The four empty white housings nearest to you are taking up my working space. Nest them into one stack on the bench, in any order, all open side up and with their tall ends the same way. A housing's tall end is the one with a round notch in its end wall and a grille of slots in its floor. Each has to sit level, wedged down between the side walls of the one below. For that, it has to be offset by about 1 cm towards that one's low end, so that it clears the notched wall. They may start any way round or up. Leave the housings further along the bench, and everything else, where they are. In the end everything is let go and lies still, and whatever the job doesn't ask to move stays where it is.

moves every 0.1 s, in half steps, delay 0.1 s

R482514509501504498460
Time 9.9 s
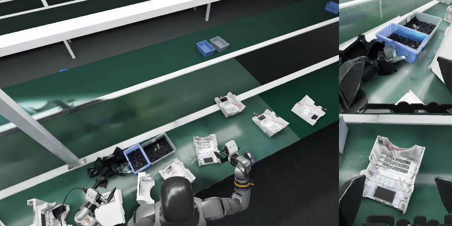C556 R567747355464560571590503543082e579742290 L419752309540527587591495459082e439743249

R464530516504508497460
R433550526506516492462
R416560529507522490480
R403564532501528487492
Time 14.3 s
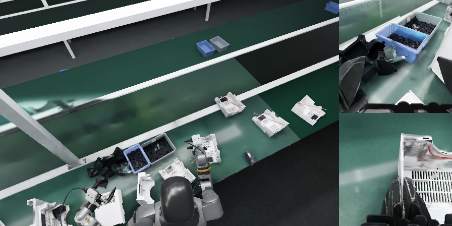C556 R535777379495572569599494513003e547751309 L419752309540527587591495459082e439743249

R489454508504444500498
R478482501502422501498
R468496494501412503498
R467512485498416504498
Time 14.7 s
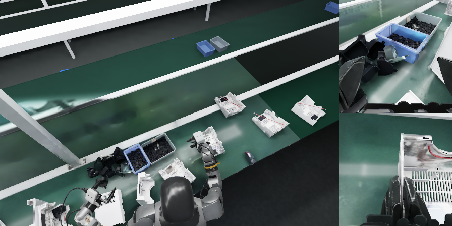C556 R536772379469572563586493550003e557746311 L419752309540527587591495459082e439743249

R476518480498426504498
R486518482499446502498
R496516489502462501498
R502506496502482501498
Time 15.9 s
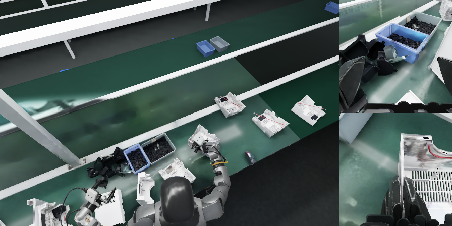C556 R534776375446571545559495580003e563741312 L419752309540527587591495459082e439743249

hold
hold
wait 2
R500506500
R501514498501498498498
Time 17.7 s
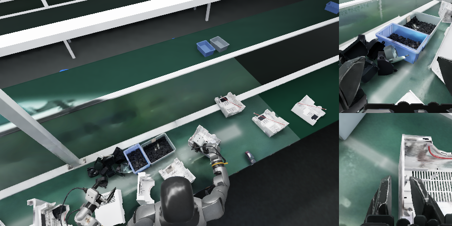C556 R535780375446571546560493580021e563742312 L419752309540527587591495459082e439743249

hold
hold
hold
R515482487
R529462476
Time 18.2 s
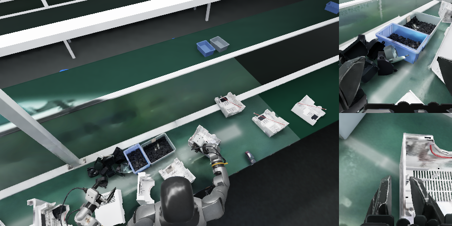C556 R535780375447572545560494580021e564742311 L419752309540527587591495459082e439743249

R537442464504496497509
R533430462506492496509
R508444468518474484505
R482460476529456472500
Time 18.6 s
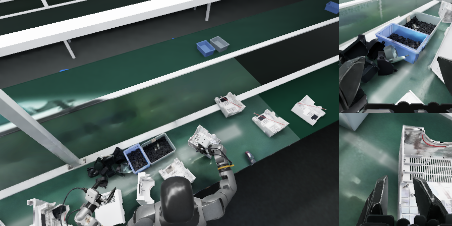C556 R542771368448572545555488583029e570741306 L419752309540527587591495459082e439743249

R461482484539442463500
R458496487542436458500
R455506488544434459500
R459508489544434459500
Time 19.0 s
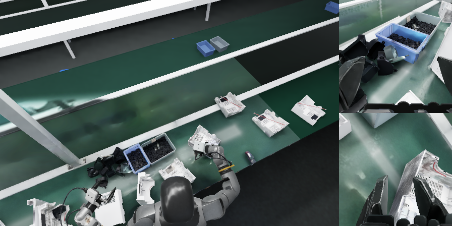C556 R536770365448574542516460590029e573739305 L419752309540527587591495459082e439743249

R458508487545430461500
R460508486544428463500
R466510482540426466500
R469508477538426467500
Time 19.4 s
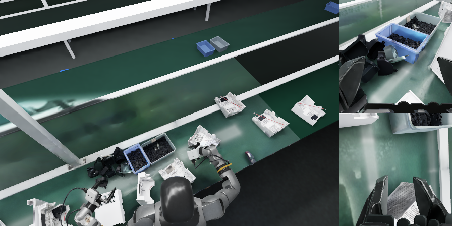C556 R529772364446574539469439573029e572737307 L419752309540527587591495459082e439743249

R475506473534424470500
R479504470531422471500
R487500467523420469500
R490498464520420467500
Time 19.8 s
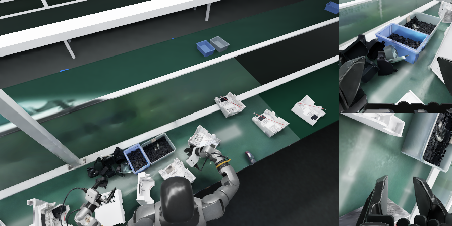C556 R525771361443577528430437534029e570733312 L419752309540527587591495459082e439743249

R496494461512422466500
R497492454506420463500
R501488450498422457500
R509486449493424453500
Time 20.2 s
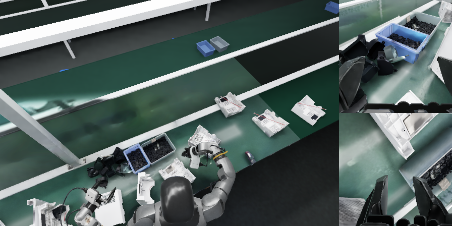C556 R523767357454588509412455489029e563725320 L419752309540527587591495459082e439743249

R510484445485430451500
R515484441481434447500
R520500439475448444500
R524516439473458445500
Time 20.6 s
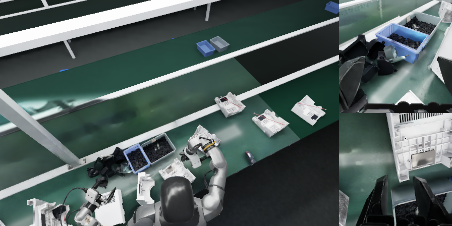C556 R522763349485598489414481452029e552715326 L419752309540527587591495459082e439743249

R526536450476476458500
R524542463479486470500e445474505
R517528483487494485500e462482502
R527512508500500487500
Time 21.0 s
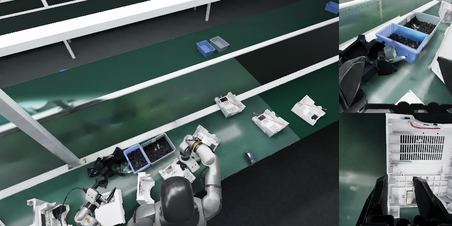C556 R523768340507597476420491441029e543709328 L419752309540527587591495459082e439743249

R515504509500506496500
R505498509
R504496511
R503496508e506504501
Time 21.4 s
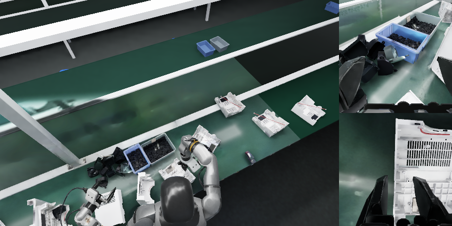C556 R525769341508596475419492442029e541707328 L419752309540527587591495459082e439743249

R501498507e506504501
hold
hold
hold
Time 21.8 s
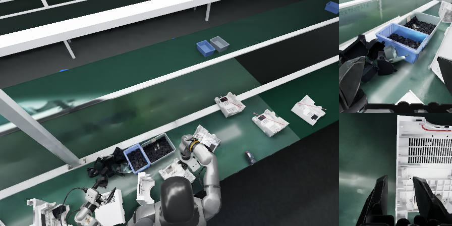C556 R525769342507597475418492444029e541707328 L419752309540527587591495459082e439743249

Re506504501
Re508506502
Re509506500
Re509506500
Re509506500
R503516495
R507532490
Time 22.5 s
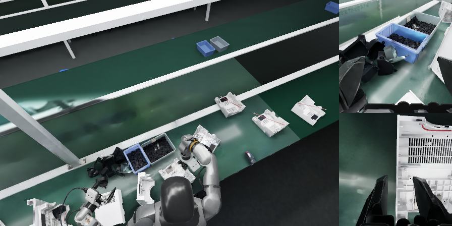C556 R525769342508597476418493443029e541708328 L419752309540527587591495459082e439743249

R506548487
R505554489
R502548492
R500542496
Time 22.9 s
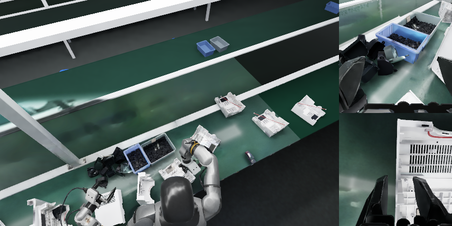C556 R526778338509596474418492443029e542711328 L419752309540527587591495459082e439743249

R498528499e500502500
R498518499e497494501
R500510500502500501471
R498508499502500501471
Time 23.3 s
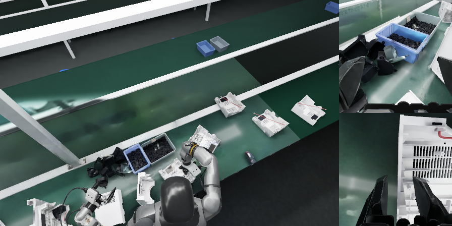C556 R527781338509596475418493443016e543712328 L419752309540527587591495459082e439743249

R497504501502500501484
R495504502
R495504502
R496504503
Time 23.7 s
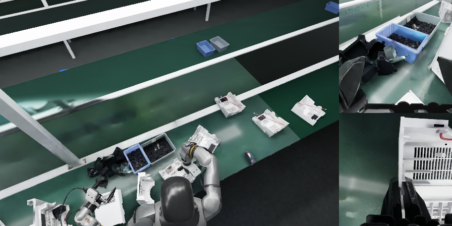C556 R527781338509596475418493443003e543711328 L419752309540527587591495459082e439743249

R496504503
R497504501
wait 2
R498476499
R501448498501502503498
R506416492500514509498
R515400478496524514498
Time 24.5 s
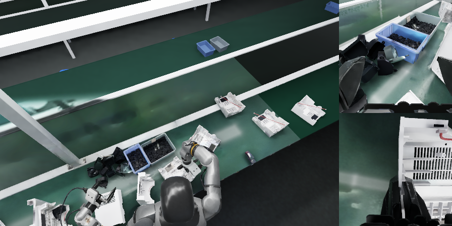C556 R528774340507597479417494445003e546706327 L419752309540527587591495459082e439743249

R509406486499544522498
R503416499504560529498
R499440517505574531498
R500456529505580531498
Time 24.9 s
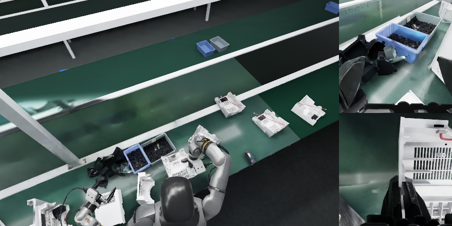C556 R531759340487598485405483475003e556694321 L419752309540527587591495459082e439743249

R497474539503584528498
R498478547501586527498
R499484550499586526498
R501486555497588525498e539512478
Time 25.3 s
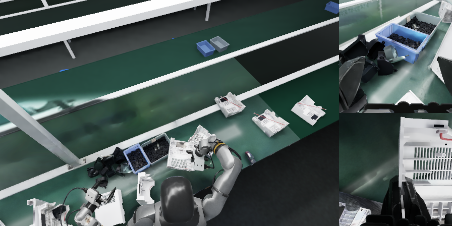C556 R533756346469595499408470524003e563692316 L419752309540527587591495459082e439743249

R503486559495588524498e537518482
R504486562494588526498
R502482563497586525498
R508484563495588524498
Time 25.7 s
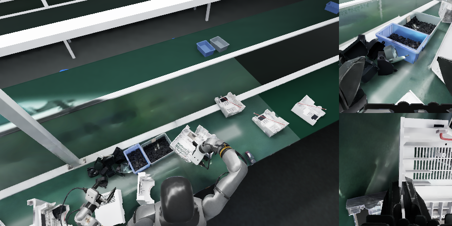C556 R535756354462591516437462568003e568693314 L419752309540527587591495459082e439743249

R514488560491588524498
R519486559491588524498
R522488557491588524498e507510499
R524492553492588523498e503512504
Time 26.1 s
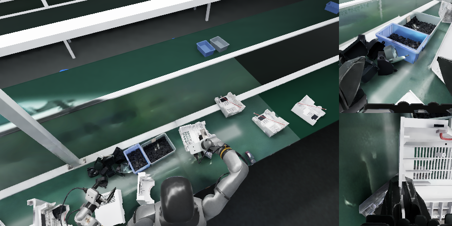C556 R538757362465589530486463592003e568694313 L419752309540527587591495459082e439743249

R524492549492588523498
R522490548492588521498
R521504536489580519498
R521512530488572516498
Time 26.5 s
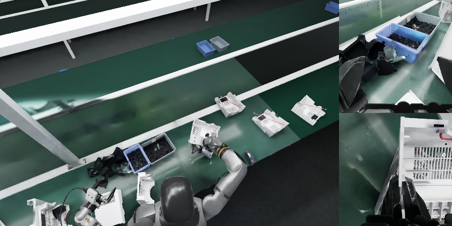C556 R541758368476589539537471588003e567696315 L419752309540527587591495459082e439743249

R511518523490554513498
R501520521491538509498
R497506516497520507498
R497492516502510505498
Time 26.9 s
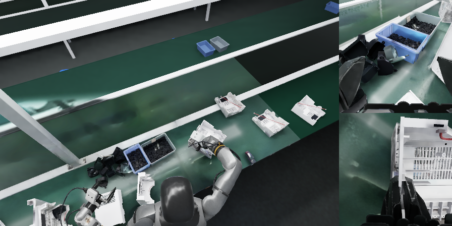C556 R542764369483592535560481578003e564698319 L419752309540527587591495459082e439743249

R497484516506502505498
R495484515506500505498e505506498
R492486512506500505498
R493484514507500503498
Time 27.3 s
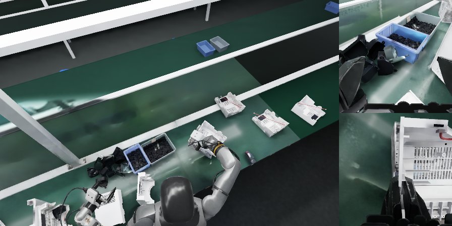C556 R542763370482592535561482577003e564699319 L419752309540527587591495459082e439743249

R497486512506500501498
R498492508
R496494505
R498496504
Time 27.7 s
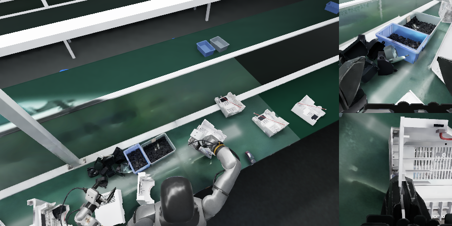C556 R542762371482591537561481577003e564699319 L419752309540527587591495459082e439743249

hold
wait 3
R501508498
R503514499
R503518499502500501498
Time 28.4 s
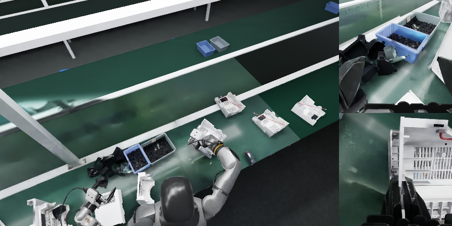C556 R542763371482591538561481577003e564699319 L419752309540527587591495459082e439743249

R500518500
R500516500501498503498
R499514497
R498516499
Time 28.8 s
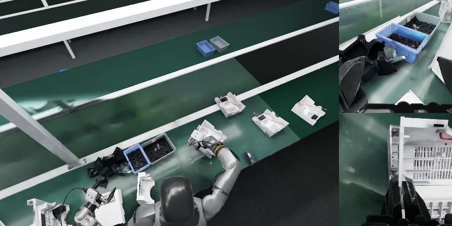C556 R542765371481590538561481577003e565701319 L419752309540527587591495459082e439743249

R498516499
R498516499
R492510494
R490506489
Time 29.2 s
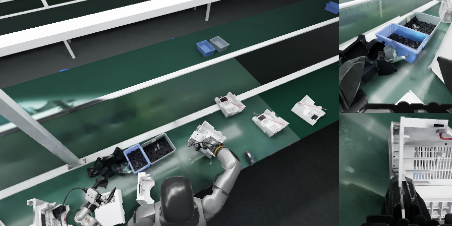C556 R542767371481590539561480576003e565702319 L419752309540527587591495459082e439743249

R486506482
R486504482
R489502490492498503498
R490502493484496506498
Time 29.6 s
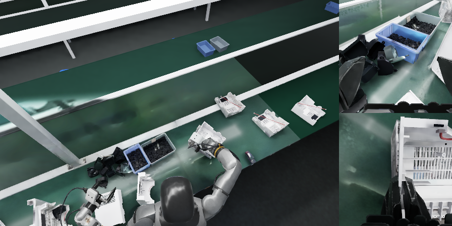C556 R541768369481590539561480577003e565702320 L419752309540527587591495459082e439743249

R494502499480496506498
R496506500476496504498
R500510500478498496498
R504512502478502490498
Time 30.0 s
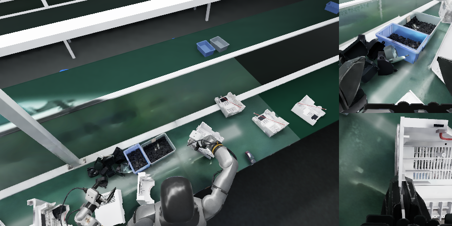C556 R540767370478594527559491580003e561703322 L419752309540527587591495459082e439743249

R506514501486502491498
R507514503492502494498
R510516502
R509522504
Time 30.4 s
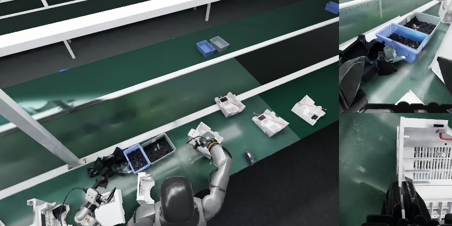C556 R539768371480596522559494580003e557705324 L419752309540527587591495459082e439743249

R500500500500500500498
R500500500
R499502493
hold
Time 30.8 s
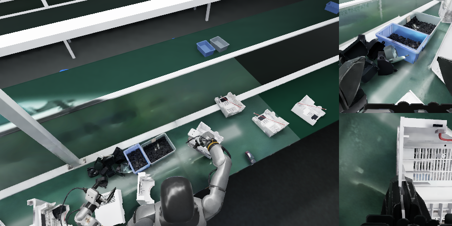C556 R539769372480595522559494580003e556705325 L419752309540527587591495459082e439743249

hold
R499500497498500499520
R499500497498500499520
R501500498498500499514
R501504498
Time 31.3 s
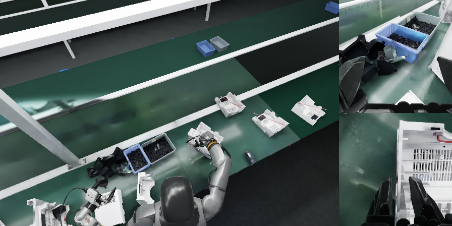C556 R539768372481596522559493580021e556705325 L419752309540527587591495459082e439743249

hold
hold
hold
hold
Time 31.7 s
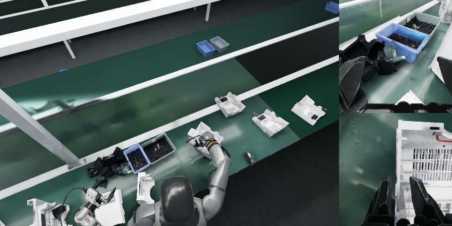C556 R539768372481596522559493580021e557704324 L419752309540527587591495459082e439743249

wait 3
R506476492
R511450485
R511426476501496503509
R509422471500494504509
R474450448502474523505
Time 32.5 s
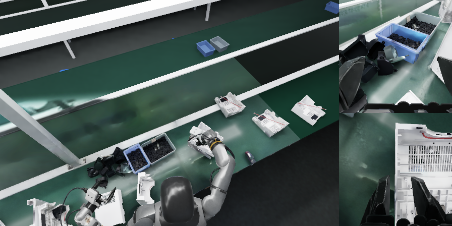C556 R541756369479595524560494580029e561699320 L419752309540527587591495459082e439743249

R433482427506456540500
R396512411512444554500
R369524408515440558500
R359528405515442558500e535554487
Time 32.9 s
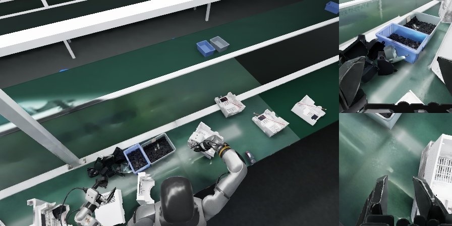C556 R531758355449584517538505592029e570699314 L419752309540527587591495459082e439743249

R358520407517448559500e522562499
R365514410516456556500
R359504414518460555500
R360510417514466551500
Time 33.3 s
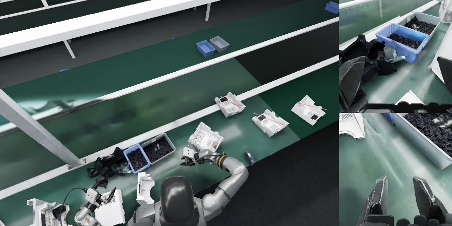C556 R509766339423563504511507599029e571711315 L419752309540527587591495459082e439743249

R363514420510470549500
R374514439508478539500
R386516456508486530500e445584518
R411512474506492520500e452568508
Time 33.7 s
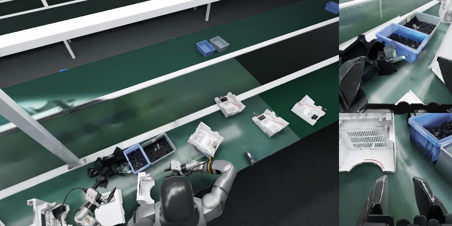C556 R487772326410544492494505600029e564723320 L419752309540527587591495459082e439743249

R431510487505498513500
R462500502506500507500
R483496499
R496492500
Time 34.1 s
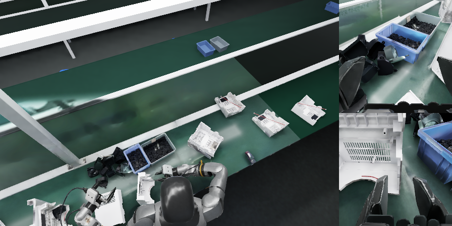C556 R479774325409540492493503600029e558731321 L419752309540527587591495459082e439743249

R494490495
R494488495
R493488492
R493490492
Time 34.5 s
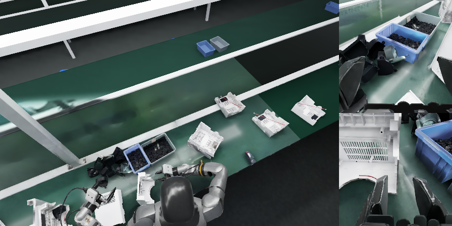C556 R479774325409540492493503600029e558731321 L419752309540527587591495459082e439743249

R496496494
hold
hold
hold
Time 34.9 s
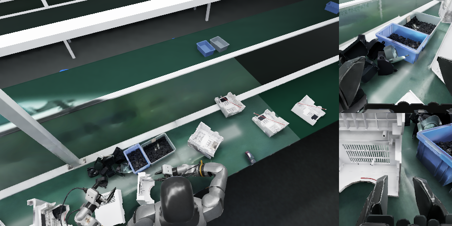C556 R478773324408539492492503600029e557732321 L419752309540527587591495459082e439743249

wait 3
R484504497
R467510495
R456520499
R455526506
R461524508
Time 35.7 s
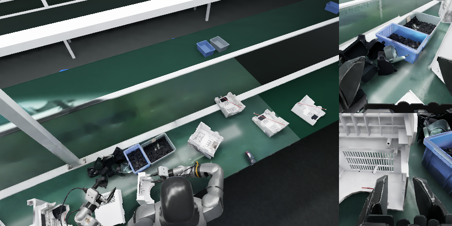C556 R471775322408538490491503599029e552734322 L419752309540527587591495459082e439743249

R467520509
R482516511
R490512507
R498508508501502498471
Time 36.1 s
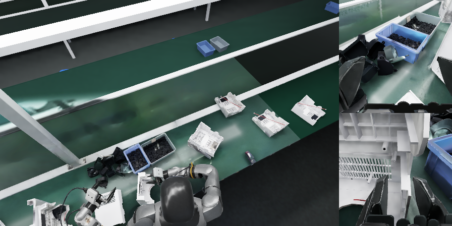C556 R466777322408538491491502600029e547736322 L419752309540527587591495459082e439743249

R500504504501502498471
R500502504500500500484
hold
hold
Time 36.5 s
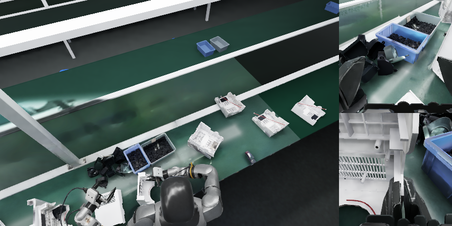C556 R466777323408538492492502600003e546737322 L419752309540527587591495460082e439743249

hold
hold
hold
hold
hold
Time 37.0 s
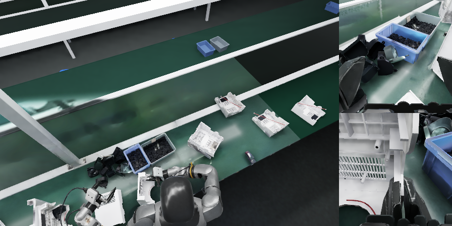C556 R466777323408538491491502600003e546736322 L419752309540527587591495460082e439743249

R502474501503500499498
R502446501
R511412510527488499498
R517394517550478501498
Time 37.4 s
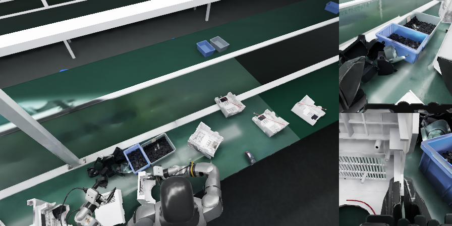C556 R467771325409541492491498600003e549730324 L419752309540527587591495460082e439743249

R527404523567472498498
R531420523570470497498
R536434526576468494498e536444495
R545440527579466491498e538450489
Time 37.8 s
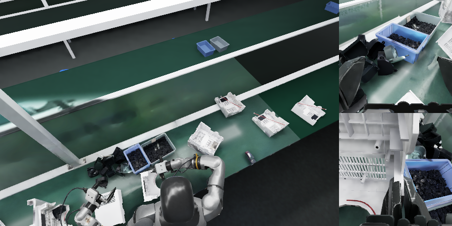C556 R474759332411546496474459588003e554717326 L419752309540527587591495460082e439743249

R548444525583464488498
R553444525586460487498
R556452517583456484498
R561458515583456479498
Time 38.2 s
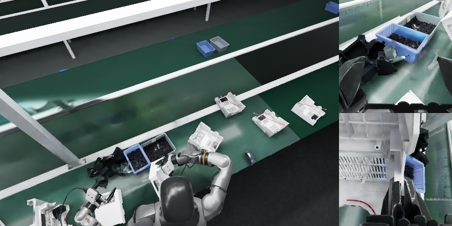C556 R484751339416554502454427550003e561708323 L419752309540527587591495460082e439743249

R567464513580456476498
R570466515578456475498
R571470518574458473498
R570468524571460471498e529482472
